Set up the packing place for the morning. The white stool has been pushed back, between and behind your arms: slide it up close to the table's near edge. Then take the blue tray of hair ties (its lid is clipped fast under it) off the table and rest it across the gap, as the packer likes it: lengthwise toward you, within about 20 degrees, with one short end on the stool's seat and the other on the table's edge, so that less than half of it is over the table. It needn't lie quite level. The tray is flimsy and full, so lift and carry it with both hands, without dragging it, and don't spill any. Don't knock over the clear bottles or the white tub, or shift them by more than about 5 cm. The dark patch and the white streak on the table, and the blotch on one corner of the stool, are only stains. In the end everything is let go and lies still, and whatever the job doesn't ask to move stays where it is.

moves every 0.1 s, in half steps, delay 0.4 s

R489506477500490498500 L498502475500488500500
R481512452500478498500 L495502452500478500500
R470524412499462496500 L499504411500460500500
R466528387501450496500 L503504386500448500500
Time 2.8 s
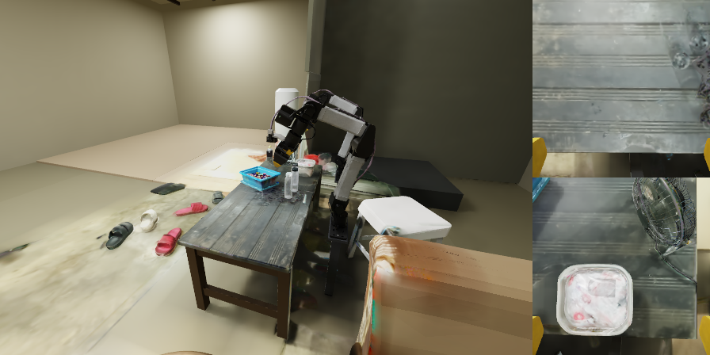C523 R571575636453587513529502596094 L517578469457589515532500595094

R472528363502442499500 L517504364500436500500
R481528351502438499500 L527500356498432501500
R501526346502436499500 L543500356498430501500
R513524347504436499500 L557498360497430503500
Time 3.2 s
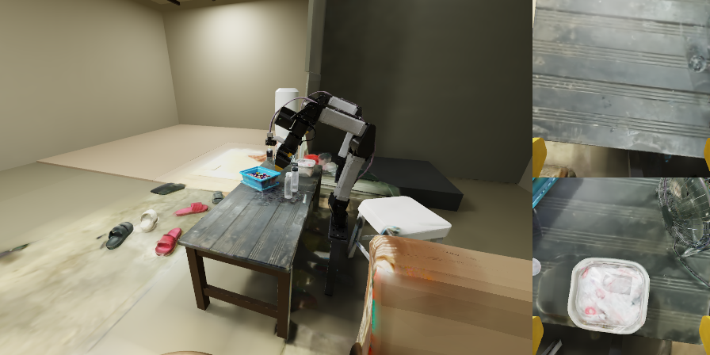C523 R567580624455589502511503599094 L517580457457590507513499599094

R530524351504436501500 L572498367497430503500
R541526356504436501500 L580496373495430503500
R557526361504436501500 L593496383495430503500
R566526364503436503500 L604498387495430503500
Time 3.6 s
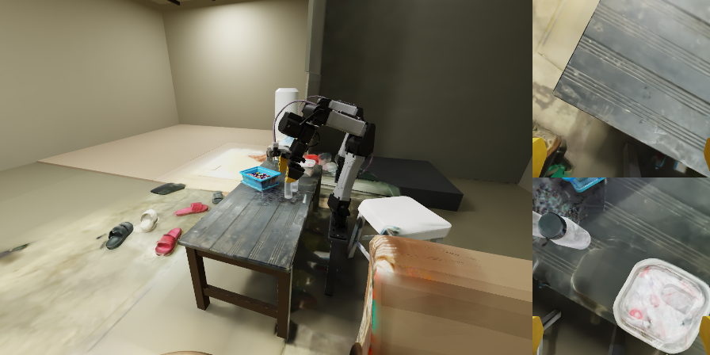C523 R565587596462591485472504596094 L523582432460591490473498596094

R577528369503436503500 L615498400493428502500
R585528372503436503500 L623496411493430502500
R590528378503436505500 L631496427494430501500
R593530381503436505500 L637496435494430501500
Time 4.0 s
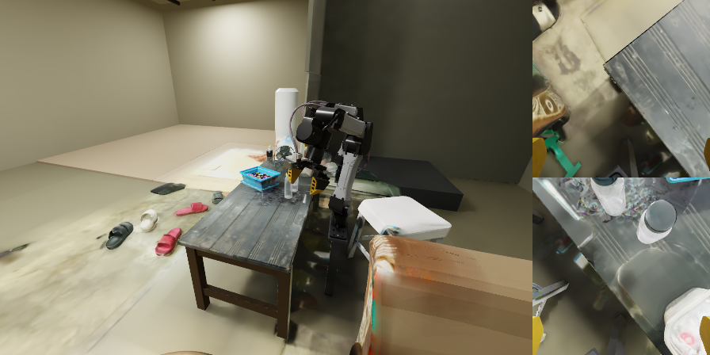C523 R574593570474593474437504577094 L538584411468592476436498577094

R602536387503436503500 L641498452494430499500
R607536392503434503500 L647498464494430499500
R613534398501434502500 L651498481494430499500
R619534401501432502500 L652496494494430499500
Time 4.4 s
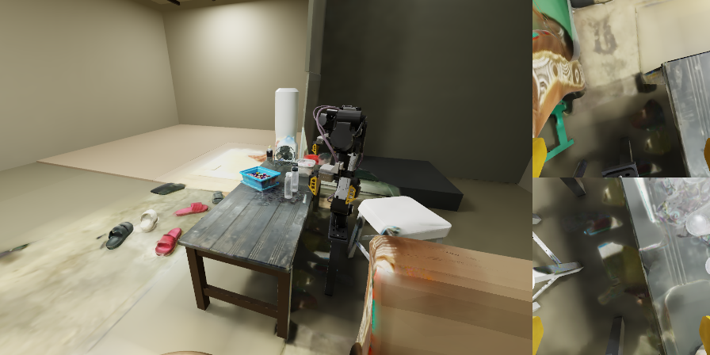C523 R590598548485593466412503547094 L561585397481592466410498544094

R628532408500432502500 L649496512494430499500
R635528412498430501500 L649498524495430497500
R642520417494430501500 L644500541495430497500
R648512419490428500500 L641500553497430497500
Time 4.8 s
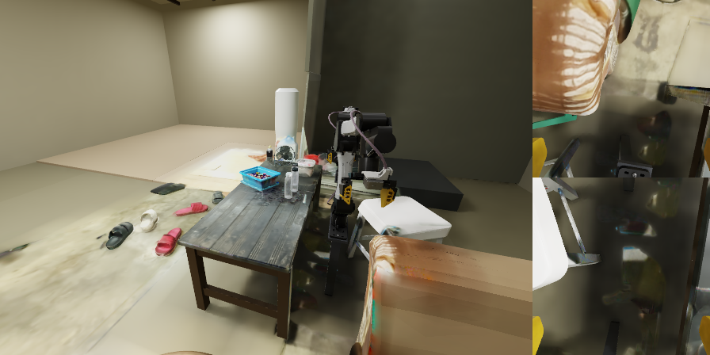C523 R613606528500594465400502506094 L590587393499593462400498498094

R651502420486428497500 L635510564497430495500
R656498425486428497500 L630522567497432495500
R662500437487426495500 L621544569501432496500
R668500444487426493500 L617558570503430497500
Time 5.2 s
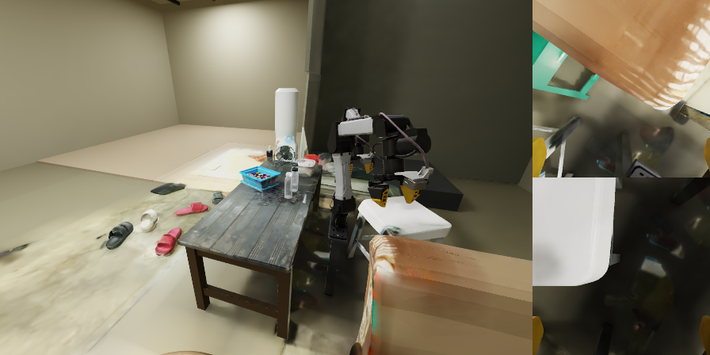C523 R633613517511595470404502473094 L612588399512593466408498462094

R671500457488424491500 L606576563505430497500
R675500467486424490500 L603590558507428498500
R677500482488424489500 L597606550508424502500
R679498492488424489500 L593614548510422502500
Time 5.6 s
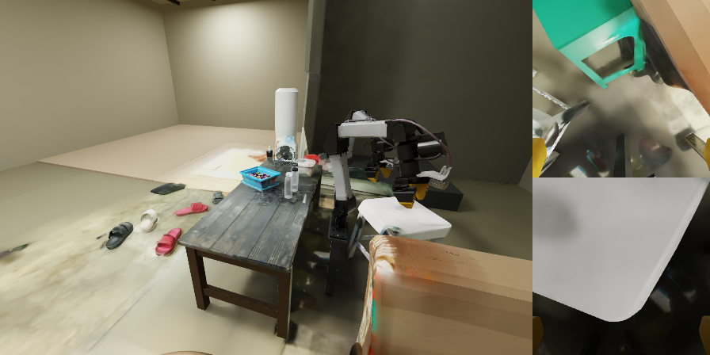C523 R659617508523594475421503438094 L633596411525593474430499429094

R668498504491428487500 L584610545508424502500
R659500516493430488500 L577604546508426502500
R629496519495442488500 L562580542506438501500
R605492517494452490500 L551562535506448499500
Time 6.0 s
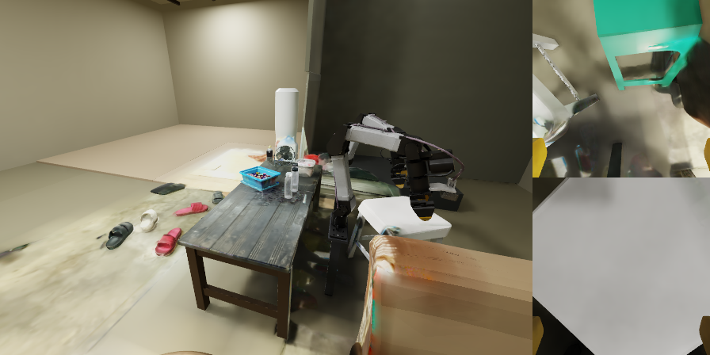C523 R686621505533593484451502413094 L649613418532594488461501408094

R564486507496470491500 L532532522503466497500
R537484499494482490500 L519512513503480495500
R520484495496490493500 L512500509501490494500
R516486496498494493500 L513498507501494494500
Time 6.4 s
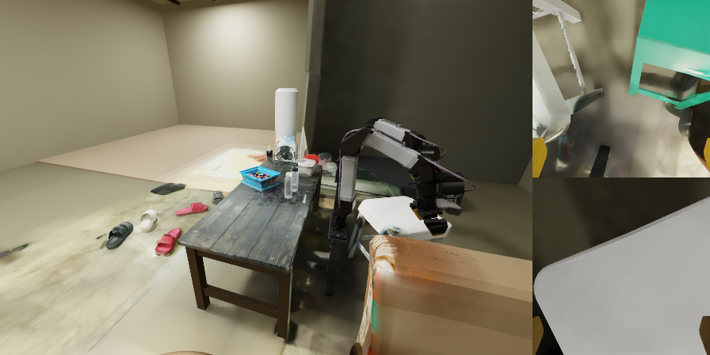C523 R708624509539592496481503402094 L659629424530595502492505400094

R516486494498496493500 L511498505501496494500
R516486496498496493500 L511498505503496497500
R511490497498496493500 L507498506
R509494498 L505498503
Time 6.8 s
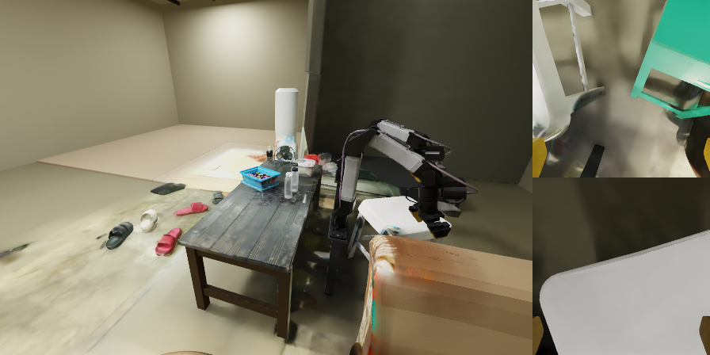C523 R710623509540592497486503401094 L660631425530595505499505400094

R506496499 L506496501
R505496497 L504498499
R503498497 L502498499
L503496497
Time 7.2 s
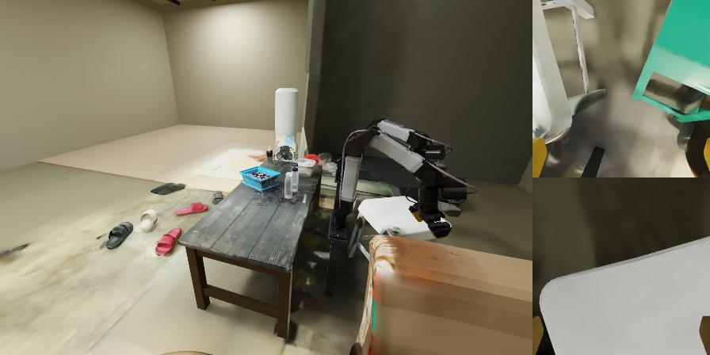C523 R712622509542591497488502401094 L661631426531595506501506400094

L503494497
L503494497
L503496497
L503494497
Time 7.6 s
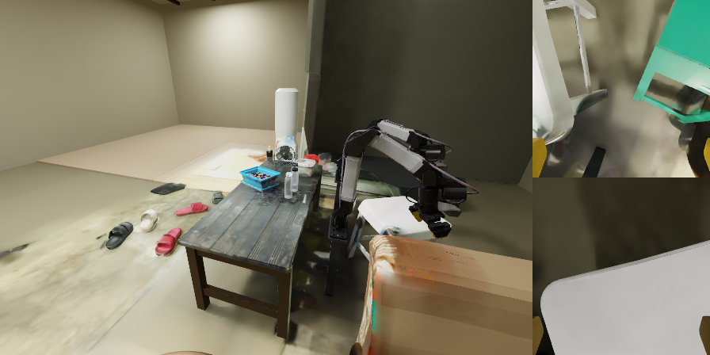C523 R712622509543590497488502401094 L661631426531595507501507400094

L503496497
L502496499
hold
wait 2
L499522504500506498500
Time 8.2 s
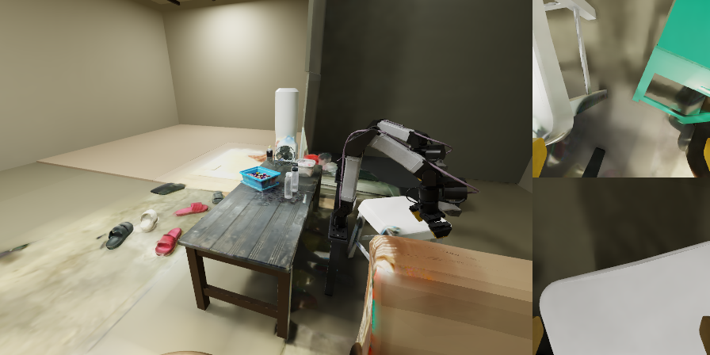C523 R712622509543590497488502401094 L662631426531595507501506400094

L496546507500512498500
L487584519504520501500
L472612530509528506500
L470620530510530509500
L465622526512532511500
L464612522512526511500
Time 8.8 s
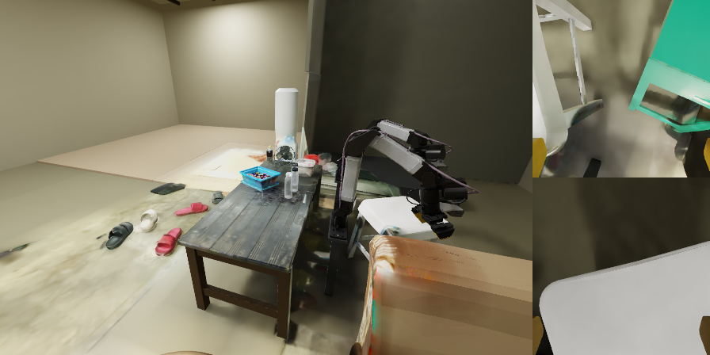C523 R712622509543590497488502401094 L664635426537593504499505400094

L464602520511522513500
L469586519509518513500
L470574521510514511500
L469556527510510511500
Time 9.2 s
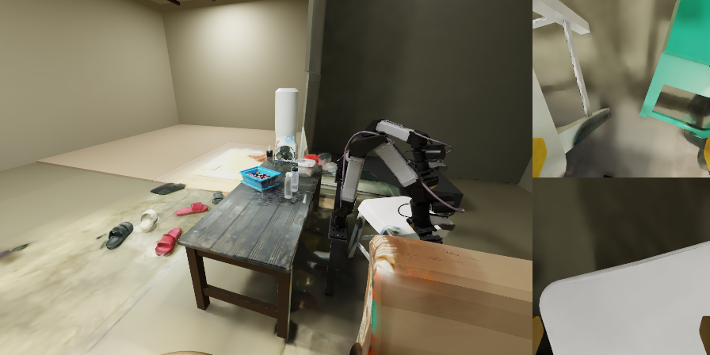C523 R712622509543590497488502401094 L664652429538592503488509401094

L469544534512508509500
L464540545516504510500
L458542554518502513500
L449542564523498514500
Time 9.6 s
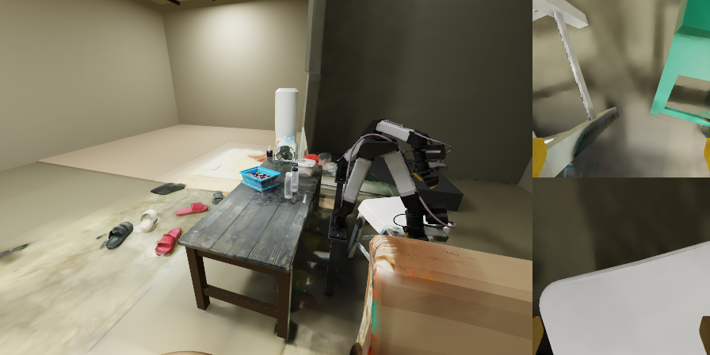C523 R712622509543590497488502401094 L663661431537593504481512402094

L444544571525496514500
L437546581530492513500
L429546588532490514500
L423548594534488514500
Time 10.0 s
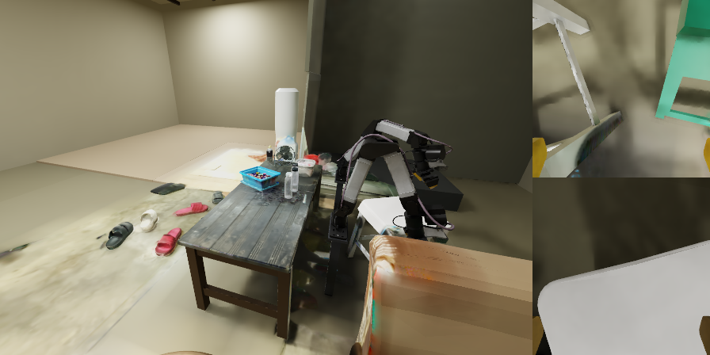C523 R712622509543590497488502401094 L664662432539592506478516404094

L419548595534488514500
L419546594534486514500
L418544593533486516500
L424540591534486514500
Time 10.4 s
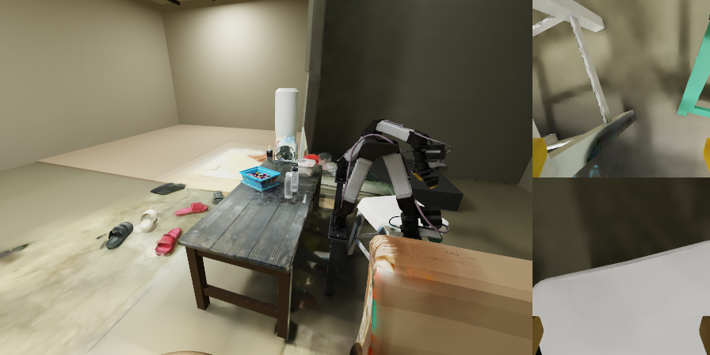C523 R712622509543590497488502401094 L661664439540590518479528406094

L440526584535488507500
L450516576533490502500
L451514574533492502500
L459508560526494502500
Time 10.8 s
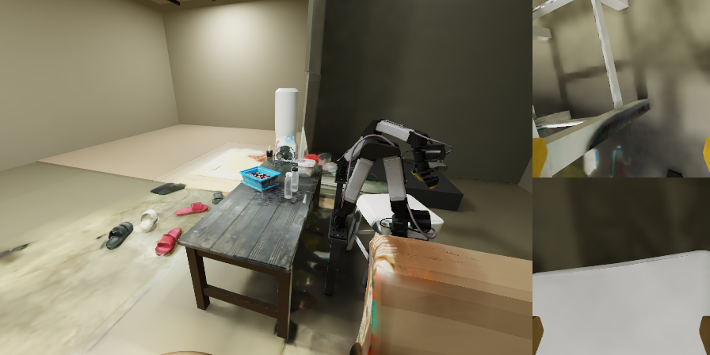C523 R712622509543590497488502401094 L652670451534588533482541411093

L466506545519496505500
L473502533514496503500
L477502527512498503500
L477502525511498505500
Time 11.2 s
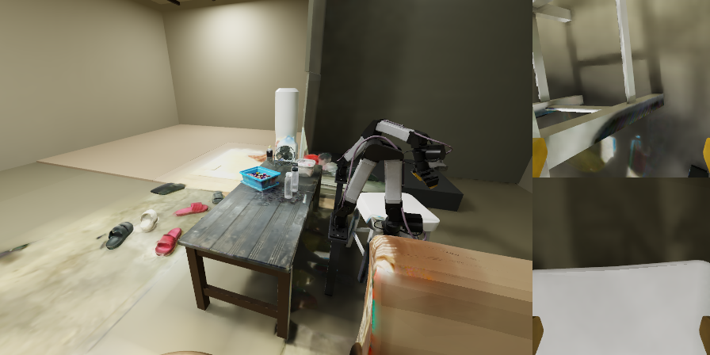C523 R712622509543590497488502401094 L648671457534584543485549414093

L475502525511498505500
L481502520507498504500
L484502515505500503500
L492502506
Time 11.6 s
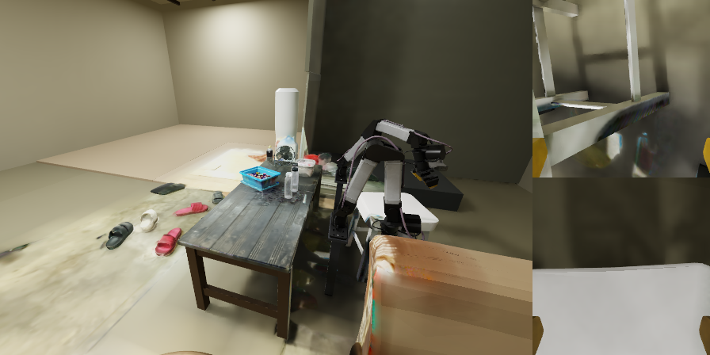C523 R712622509543590497488502401094 L647671459533583545486552416093

hold
hold
hold
R516520496501502502500 L502478482492504500500
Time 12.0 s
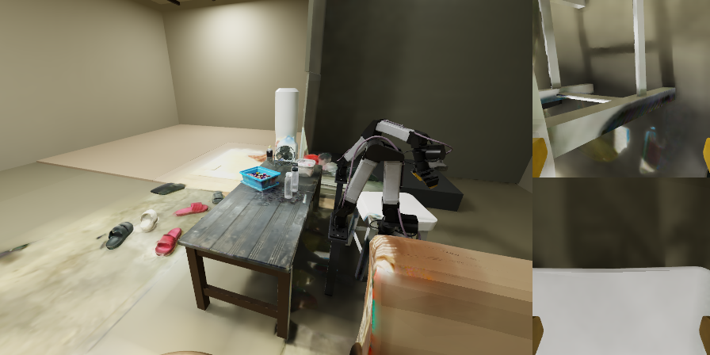C523 R712622509543590497488502401094 L645671462532582548485554417093

R531538491 L504454468484508500500
R554564482501504504500 L511414439470512497500
R567578479501506504500 L522386411456518493500
R572582474499508504500 L528362387449524492500
R573584472501510504500 L528348377445526491500
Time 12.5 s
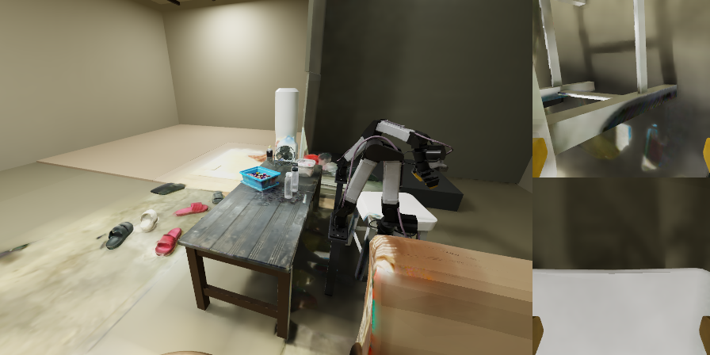C523 R714624508543590497489502401094 L643669462529583549483554418093

R567582471501510504500 L519342381446530493500
R563584470499510504500 L510338385448532493500
R547580476499510504500 L498334390450534496500
R533578481499508504500 L492330391451534496500
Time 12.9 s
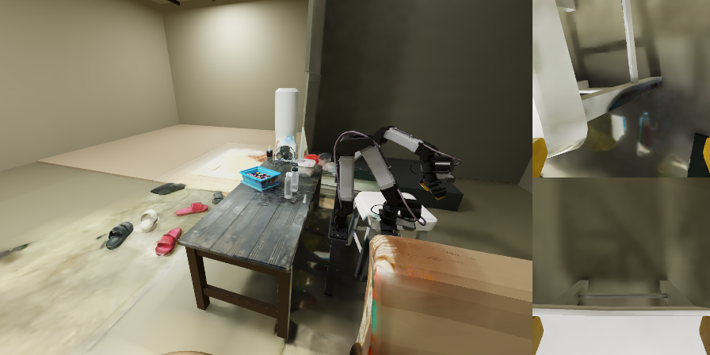C523 R727640505541591498489503401094 L643649453531589534476542412093

R514564487499508506500 L482330389453536499500
R503552488499506506500 L474332387455540499500
R488530491498504510500 L454344378456548502500
R477516492499504512500 L439356370460556505500
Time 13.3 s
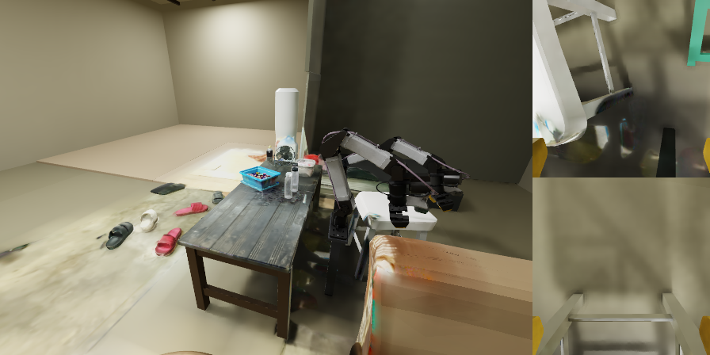C523 R736656503539592498487503401094 L643624441534593513465526410093

R471506493499504514500 L412388361465568510500
R466504494498502516500 L392410360470576511500
R463504493498502516500 L367438371477582511500
R461504492498502516500 L355456384481584510500
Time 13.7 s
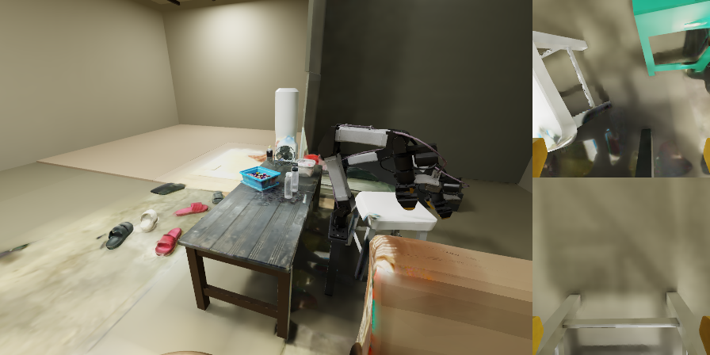C523 R735664502535594498485503401094 L638599426535593492447513416093

R458504494500502518500 L341468408485586509500
R456506495500502518500 L335472425489584510500
R450504492500502518500 L328470446489584510500
R438504493499502520500 L322470461491584510500
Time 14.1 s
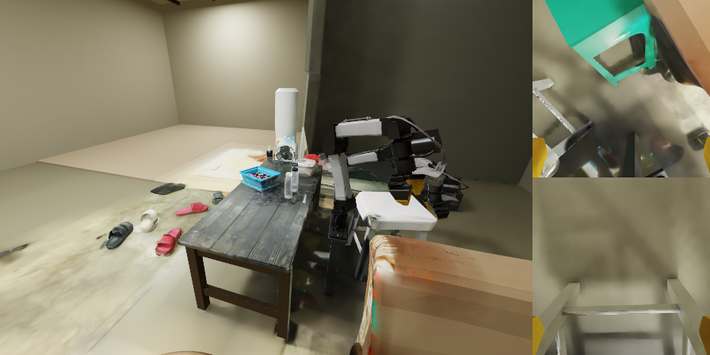C523 R732665503528596499485503401094 L621590406525593472417506445093

R406506496501506529500 L319470482491584510500
R375506496503510538500 L319472499493584513500
R344508497505514547500 L321472524495584513500
R326508495505516548500 L322470539495584513500
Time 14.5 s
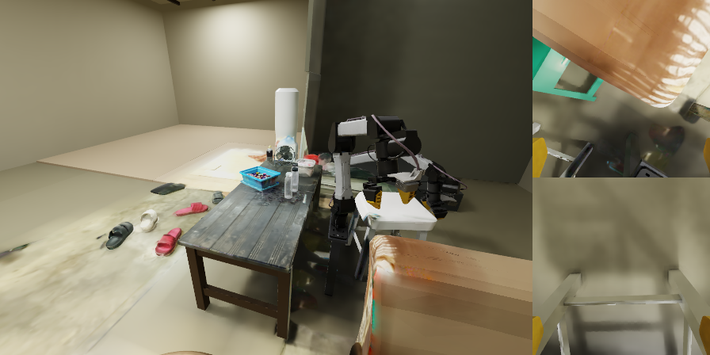C523 R730665504525597500485504401094 L596588395509593463401505488093

R319506493505518548500 L327470561497584514500
R320504497505518547500 L333470576499584514500
R325498498505518538500 L344470598501584515500
R331492500503518532500 L353470612501584515500
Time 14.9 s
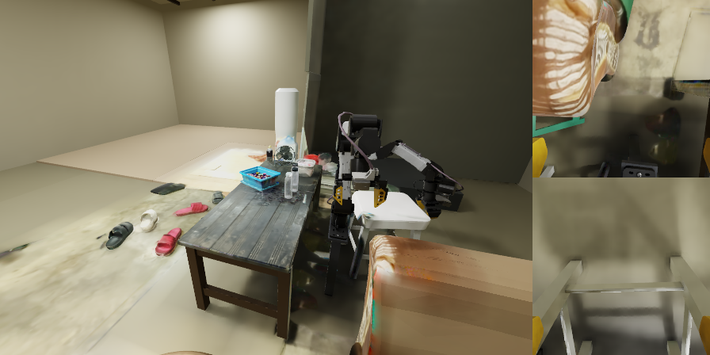C523 R718666506512599502482504402094 L568587396491592462406505533093

R337484501502518525500 L369470633502584515500
R342482498499518520500 L380470644505584514500
R347480502500518518500 L402470649505580514500
R349480504500516516500 L418472651507576512500
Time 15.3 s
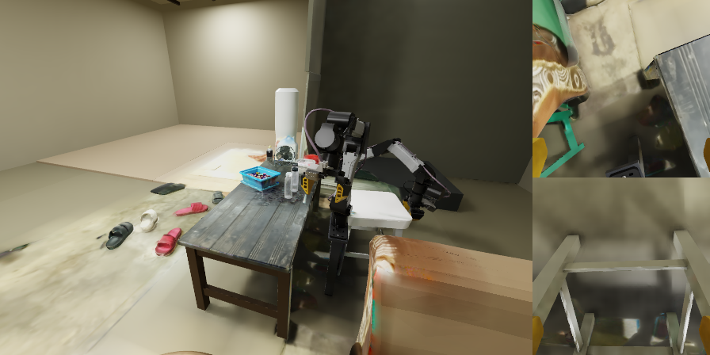C523 R695669507495600506475505403094 L543586409475592470430505572093

R365480504501512515500 L441474630507562512500
R382480504501508515500 L459474609508552510500
R419480505499504512500 L477474570508532510500
R448480504498500510500 L485476546510520511500
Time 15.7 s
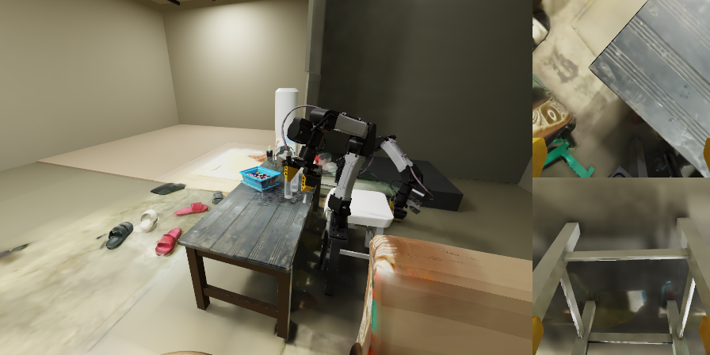C523 R675668507490599509464505407094 L527585430464592483467504594093

R465478502496498509500 L490478531510512509500
R469476501496498507500 L493478529510510509500
R469478501496498507500 L493478529510510509500
R469478501496498507500 L493476529508510510500
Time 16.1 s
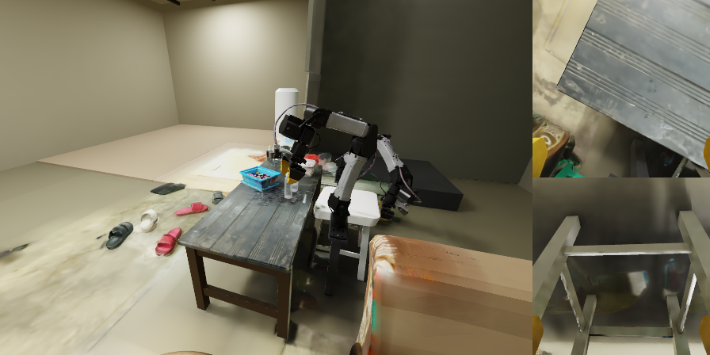C523 R664669508488599511460505408094 L522584440461592490485504599093

R472480497496500507500 L494480523508508508500
R478484497497500505500 L498488516505506505500
R482490498 L500492510
R484498500 L501496504
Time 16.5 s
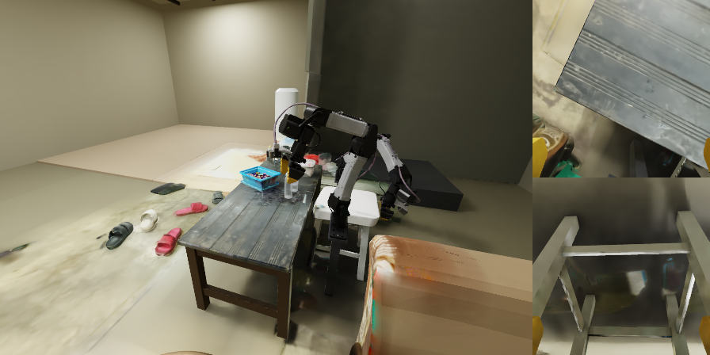C523 R663668508487599510461504408094 L521583442459591492487502599093

R485502501
R487504503
R489504503
R489504503
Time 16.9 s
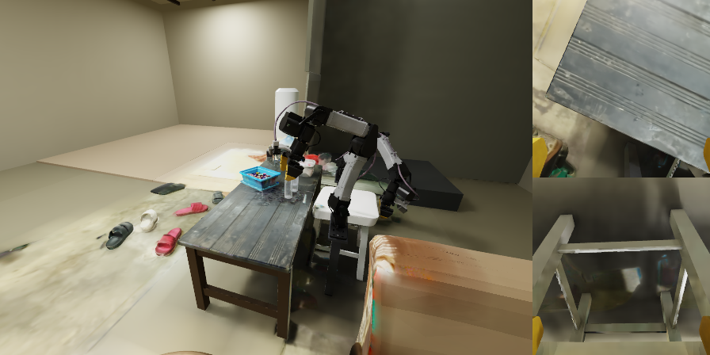C523 R662665507487599507461501408094 L521582444458590496489500599093

R489504503
R489504503
R489504503
R489504503
R500486498503502503460 L500502498500500500460
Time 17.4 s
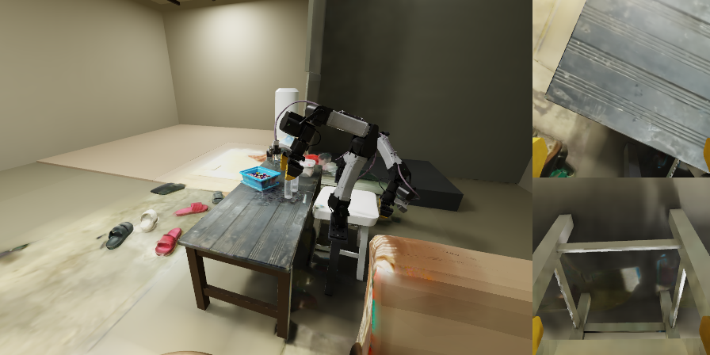C523 R662665507487599507461501408094 L521581444457590496489500599093

R514466493501504502460 L500500498500498500460
R510430484498508501477 L500502498500498500478
R506404477492514498500
R502380482487532493500
R500364484482546487500
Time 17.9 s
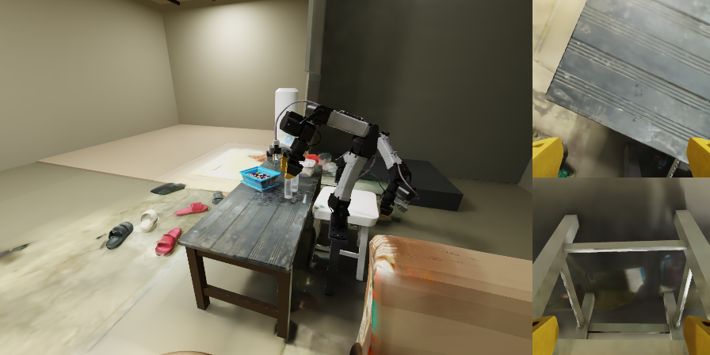C523 R663664509487599511461505408056 L521581444457590496490500599055

R486364499478566482500 L498502500
R479370511475578477500 L498502501
R461388534478584474500 L496504509502502500500
R449412556482588473500 L491506518502504500500
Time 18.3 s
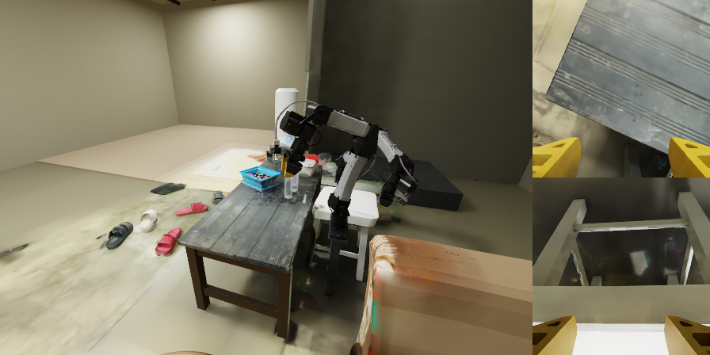C523 R658648509484598513452504412052 L521581444457590496490500599052

R443430564484588471500 L486510532504508501500
R444434562484586473500 L482512541504510501500
R443430558480586474500 L477518552506512499500
R444430554477584476500 L475526562506514499500
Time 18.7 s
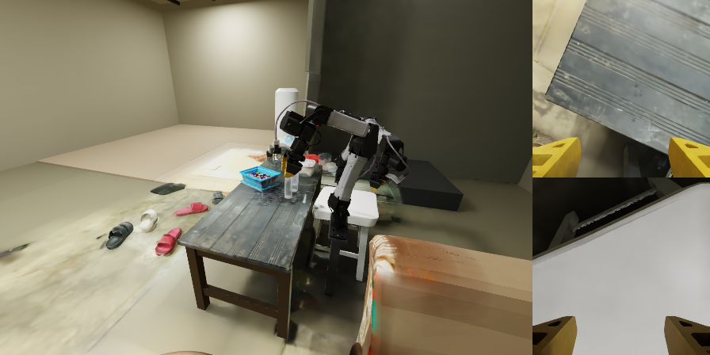C523 R644627513491600502422494437052 L521581445457590496490499600052

R439436557479584476500 L470532573509516498500
R435442556479584478500 L467536583511518497500
R429452555479582478500 L462538589511520497500
R425458554478582480500 L458544595512520495500
